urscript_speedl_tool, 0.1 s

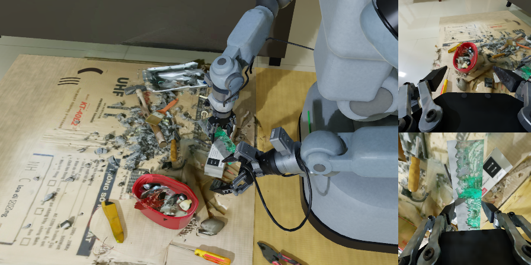R 76 1025 928, -1 100 1, 88 0 47, 62. L 53 865 647, -78 59 20, 26 1 97, 101. Camera 1091, 0 73 68, 100 0 0

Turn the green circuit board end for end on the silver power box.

speedl(in_tool([0.013, 0.014, 0.003, -0.02, 0.00, 0.70]), a=5) # right
rq_move(202) # right
speedl(in_tool([0.000, 0.000, 0.000, 0.00, 0.00, 0.00]), a=5) # left
rq_move(0) # left
